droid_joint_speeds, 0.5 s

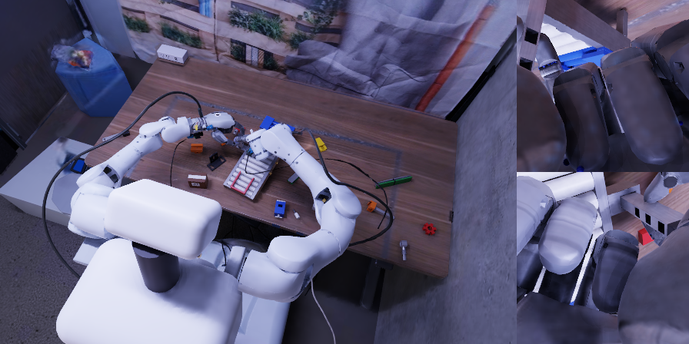R joints -1 -29 -63 -103 89 -64 -53, 545 79 135, -5 72 -70, -57 55 61, 68, tips -58 -125 242, -56 -208 241, -19 -135 144, 4 -133 146, 21 -137 140. L joints 33 41 31 -74 27 -37 -11, 571 108 94, 3 -43 -90, 95 -27 16, 9, tips -75 157 212, -76 176 214, -35 142 114, -14 142 110, 7 145 107. Camera -170 -242 1221, 48 18 -86, 34 -94 0

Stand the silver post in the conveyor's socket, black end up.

[0.00, 0.00, 0.00, 0.00, 0.00, 0.00, 0.00, 0.30, 0.000, 0.000, 0.000, 0.000, 0.000, 0.000, 0.000, 0.000, 0.000, 0.000, 0.000, 0.000, 0.000, 0.000, 0.000, -0.11, -0.09, 0.07, 0.44, -0.04, -0.37, 0.23, 1.00, 0.000, 0.000, 0.000, 0.000, 0.000, 0.000, 0.000, 0.000, 0.000, 0.000, 0.000, 0.000, 0.000, 0.000, 0.000]
